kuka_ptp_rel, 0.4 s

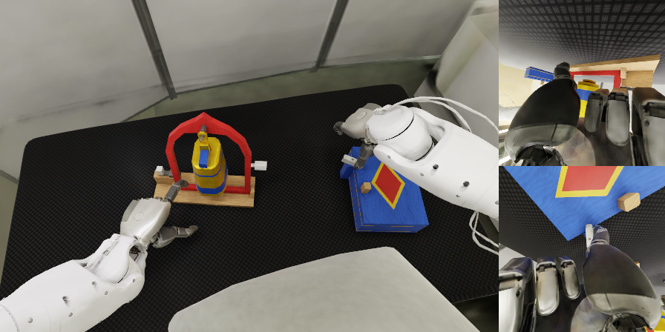R joints 68 -57 14 88 -124 38 -11, 525 -313 94, 1 -26 -97, -100 0 -1, 92, tips -58 -43 201, -57 -149 201, -20 -77 99, -1 -80 93, 17 -86 82. L joints 87 -49 -42 93 -89 -42 -14, 475 139 51, 31 -50 -81, 94 2 35, 92, tips -61 45 198, -62 154 198, -21 76 101, -1 78 95, 16 83 83. Camera 176 45 780, 46 -11 -88, -23 -97 0

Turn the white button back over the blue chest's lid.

R: PTP_REL {A1 0.61, A2 -0.02, A3 -0.37, A4 -1.99, A5 -0.95, A6 -0.90, A7 2.06}
R: GRIP(94.6)
L: PTP_REL {A1 -0.51, A2 4.81, A3 1.77, A4 -3.48, A5 2.46, A6 1.89, A7 -0.89}
L: GRIP(95.0)
